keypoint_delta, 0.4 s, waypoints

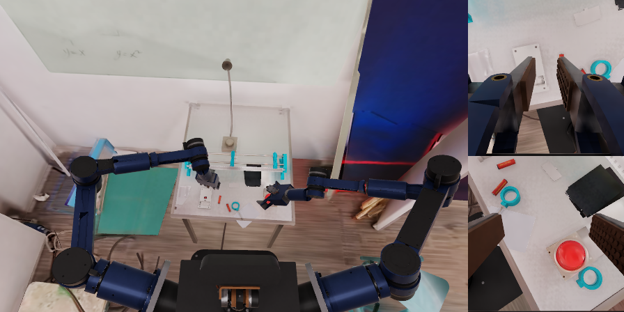R 145 1211 489, -47 82 32, 56 0 83, 75. L -89 1196 526, 5 98 19, 96 0 -26, 21. Camera 1334, 1 87 50, 100 -1 0

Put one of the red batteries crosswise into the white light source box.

R500500500498500496503500504 L524588499505499487513504479
